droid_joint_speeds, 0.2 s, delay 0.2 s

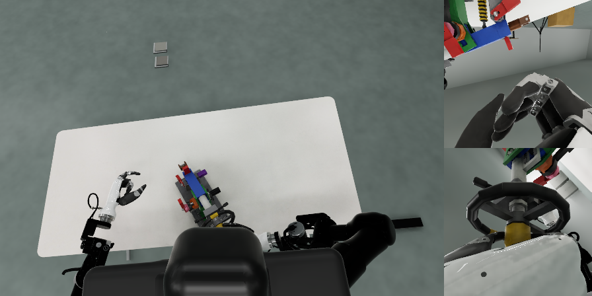R joints 42 -43 -12 111 68 15 -21, 197 -19 187, 61 77 16, -50 54 -68, 30, tips -36 119 222, -30 166 204, -40 120 159, -60 125 150, -80 130 142. L joints 20 34 -85 -109 75 2 -1, 380 247 209, 47 -88 -1, 88 47 4, 42, tips 36 115 225, 30 174 207, 41 123 159, 61 128 151, 82 135 145. Camera 22 -29 1224, 41 -1 -91, -6 -100 -2

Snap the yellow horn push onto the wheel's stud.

[0.09, -0.05, 0.02, 0.10, 0.15, -0.14, 0.00, 1.00, 0.000, 0.000, 0.000, 0.000, 0.000, 0.000, 0.000, 0.000, 0.000, 0.000, 0.000, 0.000, 0.000, 0.000, 0.000, 0.00, 0.00, 0.00, 0.00, 0.00, 0.00, 0.00, 0.53, 0.000, 0.000, 0.000, 0.000, 0.000, 0.000, 0.000, 0.000, 0.000, 0.000, 0.000, 0.000, 0.000, 0.000, 0.000]
